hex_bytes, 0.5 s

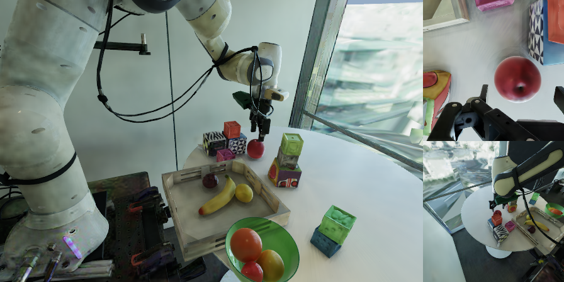R 198 388 756, 0 100 -1, -17 1 99, 83. Camera 488, 1 48 88, 100 -3 0

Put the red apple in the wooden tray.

8038048098008008000B5
